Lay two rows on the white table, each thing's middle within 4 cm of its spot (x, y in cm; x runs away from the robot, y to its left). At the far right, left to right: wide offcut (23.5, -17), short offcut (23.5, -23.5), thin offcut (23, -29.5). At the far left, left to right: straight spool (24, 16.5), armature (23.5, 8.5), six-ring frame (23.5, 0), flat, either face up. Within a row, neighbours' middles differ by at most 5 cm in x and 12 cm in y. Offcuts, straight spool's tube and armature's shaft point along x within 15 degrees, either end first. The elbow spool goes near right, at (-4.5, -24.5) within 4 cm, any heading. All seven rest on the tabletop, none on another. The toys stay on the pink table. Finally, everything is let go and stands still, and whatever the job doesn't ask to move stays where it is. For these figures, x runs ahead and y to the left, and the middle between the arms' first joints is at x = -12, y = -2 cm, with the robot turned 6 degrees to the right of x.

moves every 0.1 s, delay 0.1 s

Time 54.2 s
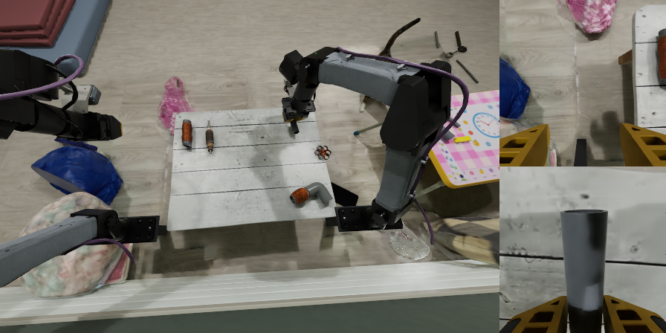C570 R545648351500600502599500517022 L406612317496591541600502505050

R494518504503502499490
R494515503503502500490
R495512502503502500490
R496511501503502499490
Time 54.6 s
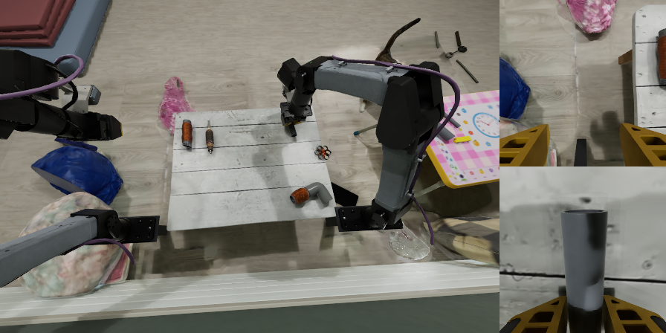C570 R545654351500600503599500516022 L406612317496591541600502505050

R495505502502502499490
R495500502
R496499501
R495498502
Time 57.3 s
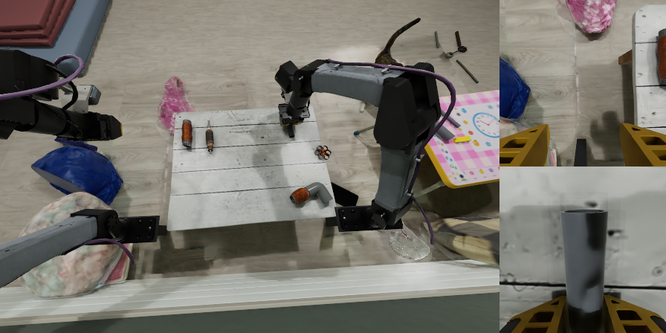C570 R543655352501600505599499514022 L406612317496591541600502505050

R500491501501499500540
R500489501501499500536
R500489499500499500506
R502482497
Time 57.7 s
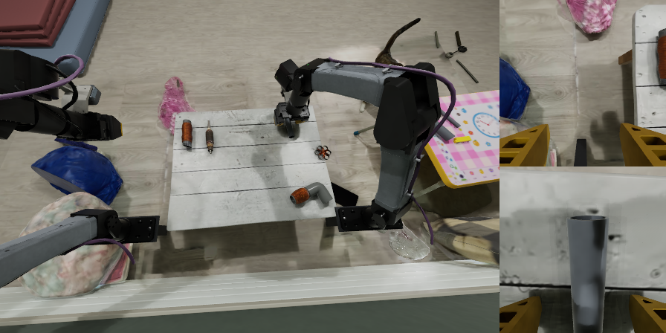C570 R543654353500600507599499514064 L406612317496591541600502505050

R503474495
R505460494
R507449492
R524440490
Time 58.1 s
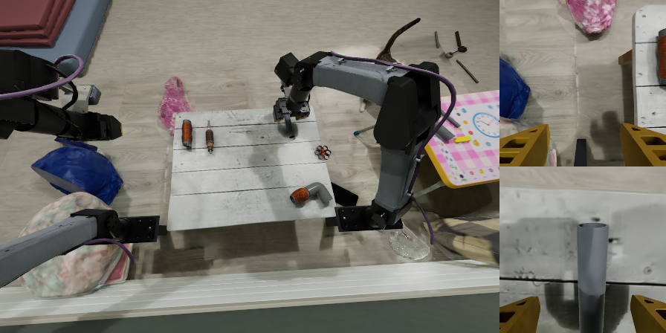C570 R541647355499600507599500514064 L406612317496591541600502505050

R541434488498498498500
R564441486498496498500
R581450489500494498500
R591468487500492498500
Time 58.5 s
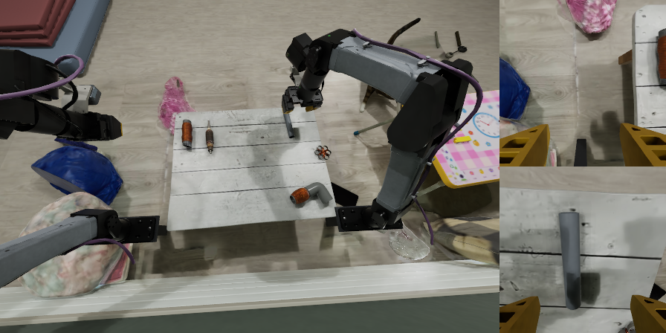C570 R554632355499600509599500514064 L406612317496591541600502505050

R592485482498489496500
R587495483498486496500
R583496487500484497500
R581494490502484499500
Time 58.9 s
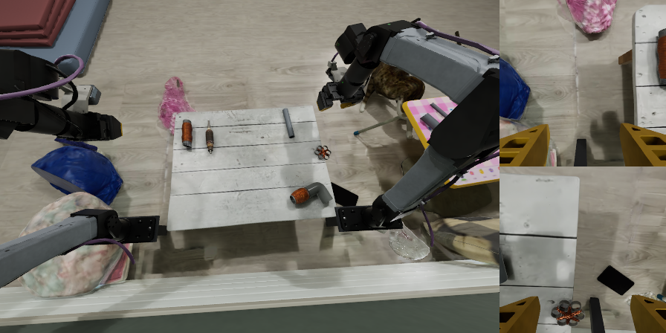C570 R580630352503600505598496517064 L406612317496591541600502505050

R579492493505483499500
R578492494506483500500
R576493494505482500500
R575494494505482500500
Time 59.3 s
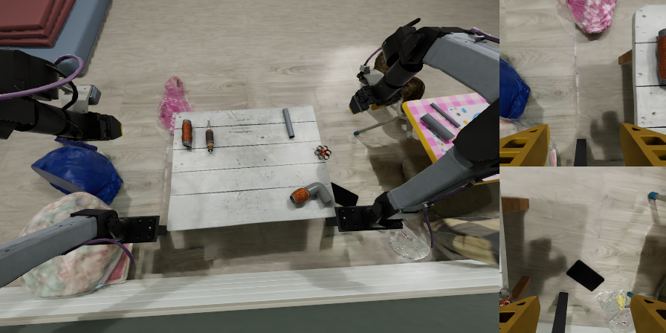C570 R611630351505600506597494525064 L406612317496591541600502505050

R574495494505482500500
R572495494505482501500
R571496497505482501500
R572497501506482501500
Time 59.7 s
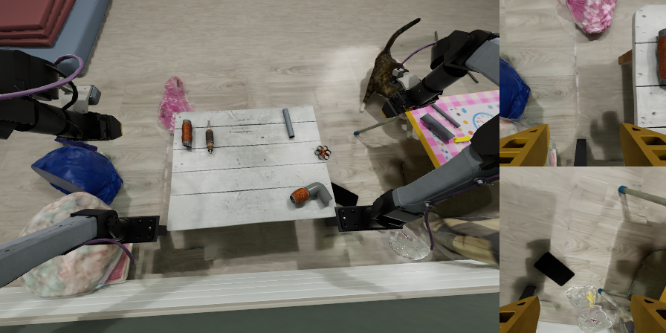C570 R634630348506599508594491532064 L406612317496591541600502505050

R572500502505481502500
R571501501505481502500
R571500501504482502500
R565499499504483503500
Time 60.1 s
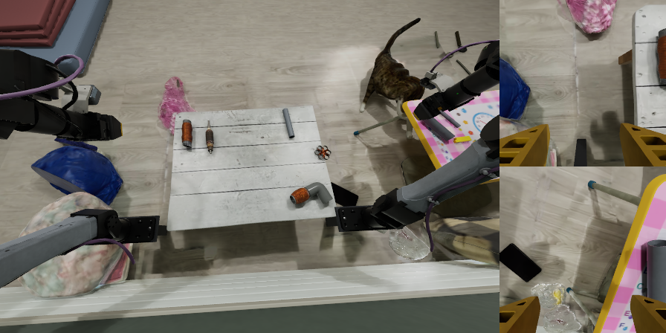C570 R665630349508599513590487542064 L406612317496591541600502505050

R558500496502484504500
R545501493501486506500
R535502491499488507500
R522503491499491508500
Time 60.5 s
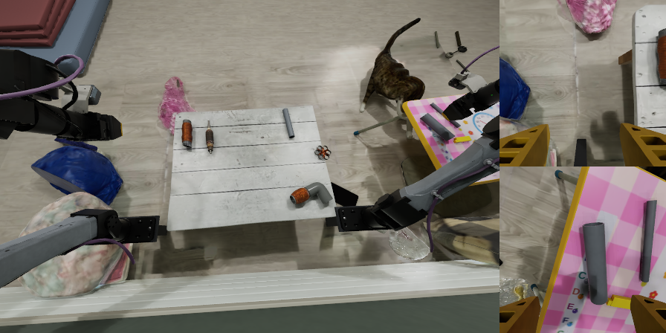C570 R688630350511598517586482549064 L406612317496591541600502505050

R513503491499492508500
R504503490499494508500
R501502491499495508500
R496502491499496508500
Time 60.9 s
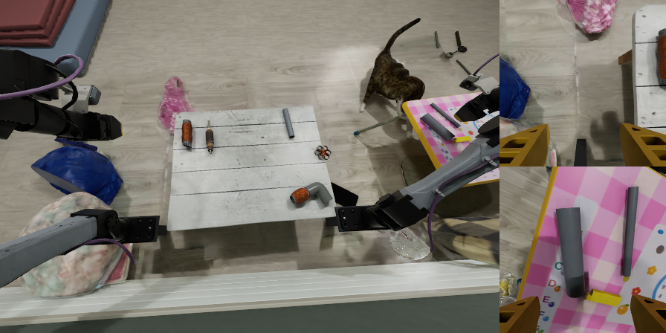C570 R695630350510598517584483552064 L406612317496591541600502505050

R493502492499497508500
R489503491499497508500
R490503493500497508500
R491503494500497507500
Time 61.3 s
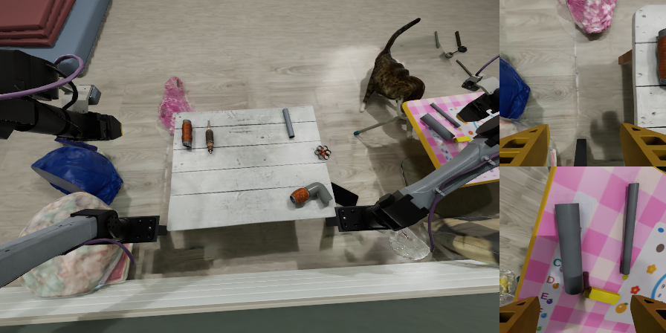C570 R695630349509598516583484553064 L406612317496591541600502505050

R491503494500498507500
R492502494501498507500
R492503494501498507500
R492503495501498507500
R492503494500498506500
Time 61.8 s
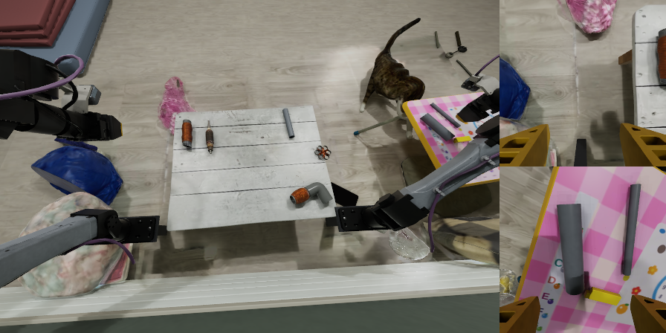C570 R695630349508598516583484553064 L406612317496591541600502505050

R492503494500498506500
R492503494500498506500
R492503494500498506500
R492503494500498506500
R493503494500498506500
R494502495500499505500
R495502496500499504500
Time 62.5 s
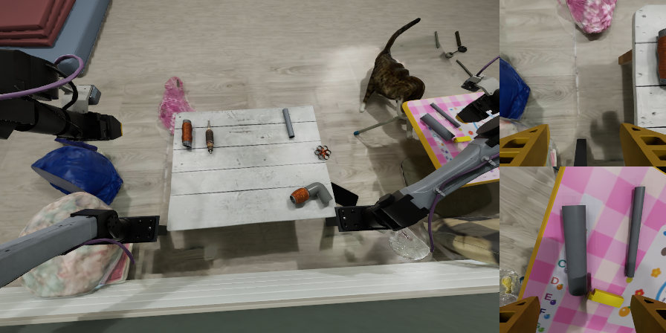C570 R694630348505599517583487554064 L406612317496591541600502505050

R496502498
R497502499
R497502499
R498502499
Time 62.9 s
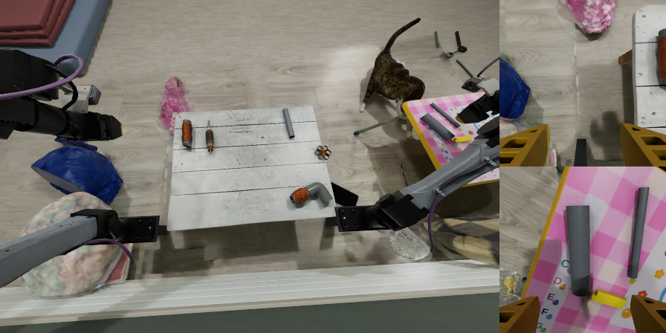C570 R694630348504599517583488555064 L406612317496591541600502505050

R498502499
R498502499
R498502499
R498502499
R499512499
R499522499
R501535501
R506537505502499498500
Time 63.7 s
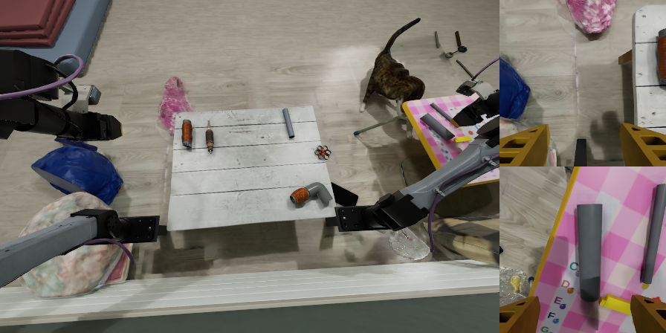C570 R691637346497599512583496555064 L406612317496591541600502505050

R511531511505499495500
R513528513506499494500
R513524513506500494500
R511524512505500495500
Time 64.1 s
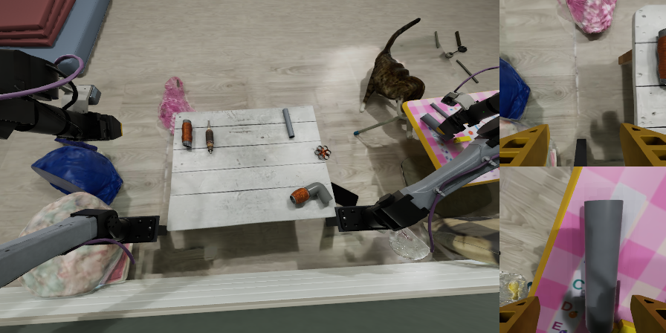C570 R691646346498599512583495556064 L406612317496591541600502505050

R509523511504500496500
R508522510504500497500
R506522509503500497500
R505520508503500498500
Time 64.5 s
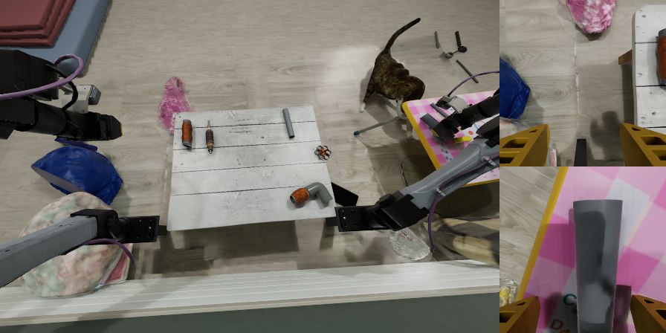C570 R693652347500599514583492555064 L406612317496591541600502505050

R504517508502500498500
R504516508502500498500
R503511506
R503506505
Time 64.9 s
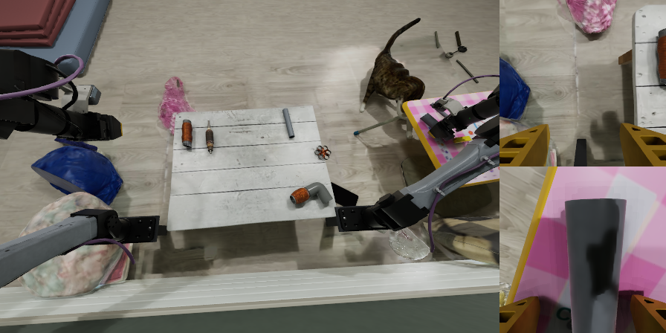C570 R693656348500599515583491555064 L406612317496591541600502505050

R502504505
R502504505
R502504505
R502504505
R502504504
R501504502
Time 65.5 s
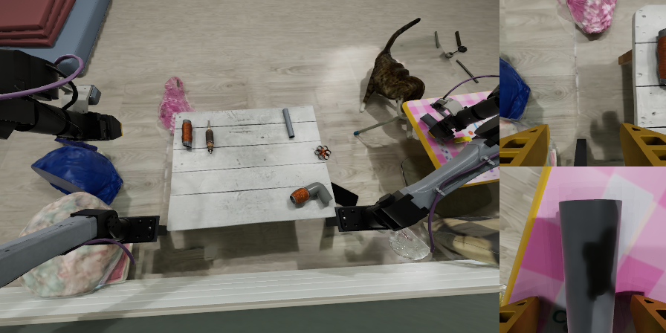C570 R694655349502599516583490555064 L406612317496591541600502505050

R500504501
R500504501
R500504501
R500504501
R500504501
R499504501
R500504501
R500504501
R500504500
R500505500500500500460
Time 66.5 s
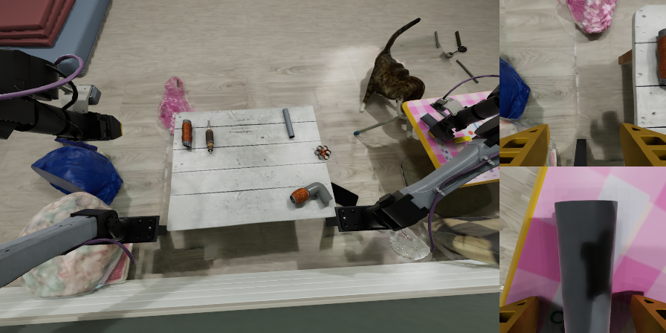C570 R694656349502599516583490555064 L406612317496591541600502505050

R500506500500500500460
R500505501500500500460
R500504500500500500470
R500504500500500500471
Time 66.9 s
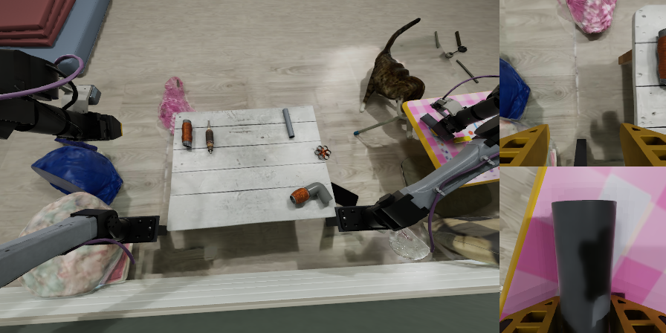C570 R694656349502599516583490555030 L406612317496591541600502505050

R500504500500500500471
R500504501
R500504501
R500494500
R500485500
R500468501
R501451501
R488435500
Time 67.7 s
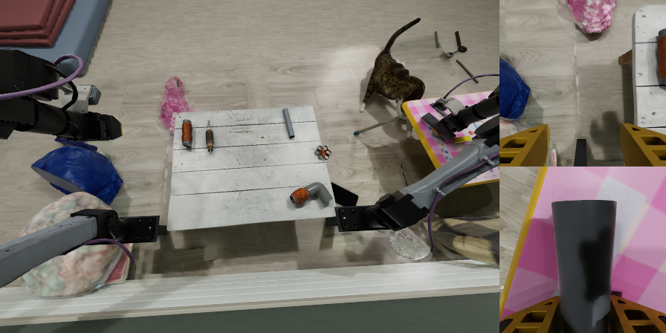C570 R696651350503598517583488555030 L406612317496591541600502505050

R471430497499501501490
R443440492498503503490
R424438496499504501490
R411447498500506500490
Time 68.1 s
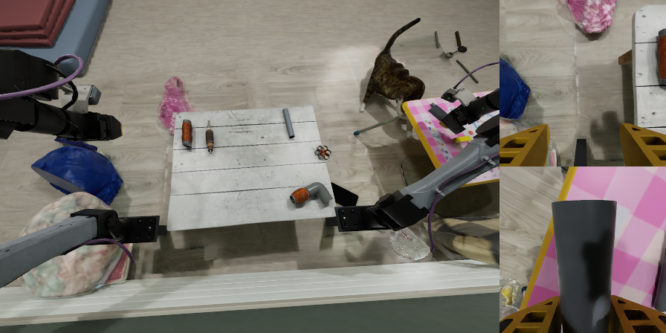C570 R684641349499599514583493555030 L406612317496591541600502505050

R414458501502508498490
R421473501502511497490
R427481501503513496490
R430481504504514495490
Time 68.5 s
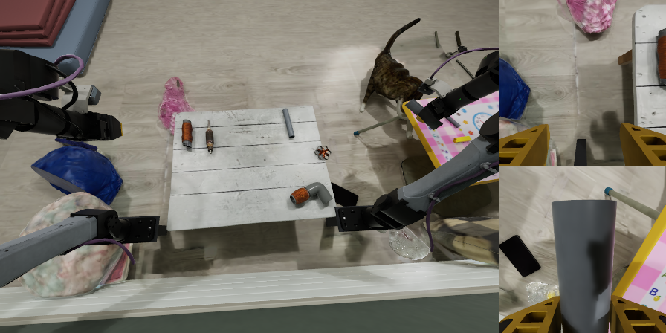C570 R653635348495599510584499554030 L406612317496591541600502505050

R430479505505514494490
R429477506506515494490
R429478505506515495490
R429481504505516496490
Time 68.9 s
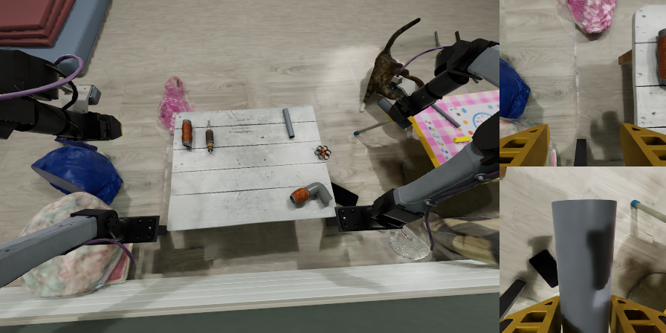C570 R626634348496600509587499549030 L406612317496591541600502505050

R430482503505516496490
R429483502505517497490
R429483501506517497490
R429482502506517497490
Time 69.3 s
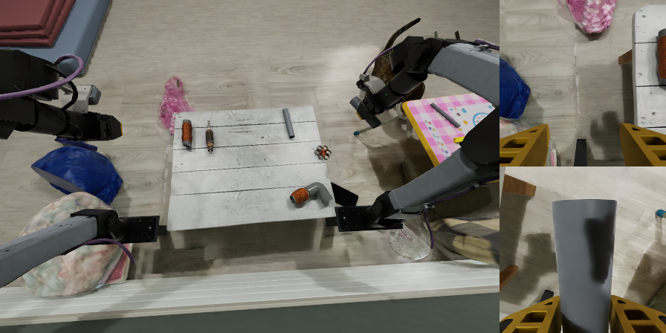C570 R600634348497600507591500542030 L406612317496591541600502505050

R429482502507517498490
R429482504507517498490
R428482509507518499490
R426484511506517499490
